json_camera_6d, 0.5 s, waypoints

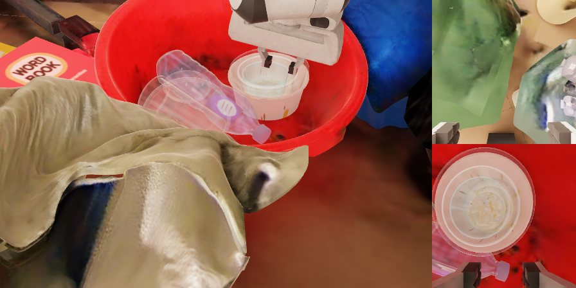R 118 -146 1057, -6 72 69, 93 29 -22, 36. L -399 430 -3, -3 71 71, 51 -60 62, 77. Camera 781, 1 -74 -68
{"right": {"position": [0.118, -0.146, 1.057], "rotation": [0.360, -0.633, 0.686, 0.931, 0.288, -0.223], "gripper": 0.036}, "left": {"position": [-0.399, 0.430, -0.003], "rotation": [-0.861, -0.377, 0.342, 0.508, -0.599, 0.619], "gripper": 0.077}}

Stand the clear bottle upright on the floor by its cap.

{"right": {"position": [0.111, -0.127, 1.020], "rotation": [-0.086, -0.701, 0.708, 0.996, -0.046, 0.075], "gripper": 0.047}, "left": {"position": [-0.399, 0.430, -0.003], "rotation": [-0.861, -0.377, 0.342, 0.508, -0.599, 0.619], "gripper": 0.078}}
